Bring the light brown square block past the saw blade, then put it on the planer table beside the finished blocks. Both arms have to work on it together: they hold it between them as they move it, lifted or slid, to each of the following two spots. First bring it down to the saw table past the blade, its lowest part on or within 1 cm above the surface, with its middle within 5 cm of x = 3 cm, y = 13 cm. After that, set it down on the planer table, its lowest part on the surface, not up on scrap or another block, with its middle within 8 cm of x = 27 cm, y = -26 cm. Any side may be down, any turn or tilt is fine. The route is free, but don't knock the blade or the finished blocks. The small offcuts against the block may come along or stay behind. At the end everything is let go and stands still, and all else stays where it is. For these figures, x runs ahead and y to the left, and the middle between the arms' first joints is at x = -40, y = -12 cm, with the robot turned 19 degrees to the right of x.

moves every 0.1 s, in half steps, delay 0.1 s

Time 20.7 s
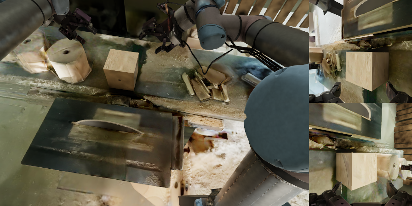C561 R502627387433574509427433509087 L444628395566575492426567509087

hold
hold
hold
hold
hold
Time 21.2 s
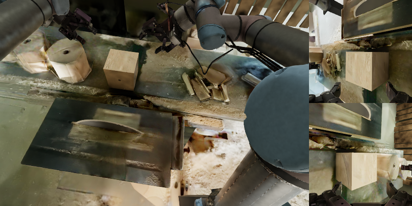C561 R502627387433574509427433509087 L444628395566575492426567509087

hold
hold
hold
hold
hold
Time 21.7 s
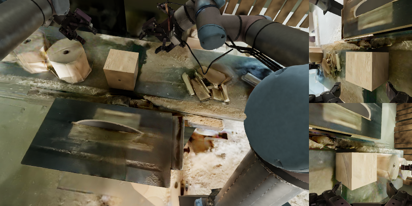C561 R502627387433574509427433509087 L444628395566575492426567509087

done
